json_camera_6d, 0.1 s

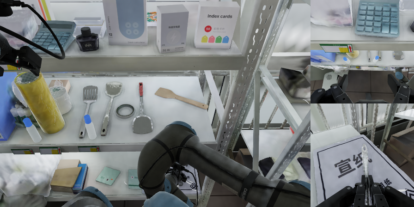R 145 408 1308, 37 3 93, 87 33 -36, 10. L -352 -80 570, -4 32 95, 100 -2 5, 87. Camera 1228, 0 -74 -67
{"right": {"position": [0.145, 0.408, 1.308], "rotation": [0.315, -0.944, -0.097, 0.873, 0.328, -0.362], "gripper": 0.010}, "left": {"position": [-0.352, -0.080, 0.570], "rotation": [-0.032, -0.948, 0.315, 0.999, -0.019, 0.047], "gripper": 0.087}}

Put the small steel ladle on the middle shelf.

{"right": {"position": [0.134, 0.408, 1.261], "rotation": [0.286, -0.958, -0.034, 0.900, 0.281, -0.334], "gripper": 0.000}, "left": {"position": [-0.352, -0.080, 0.570], "rotation": [-0.032, -0.948, 0.315, 0.999, -0.019, 0.047], "gripper": 0.088}}
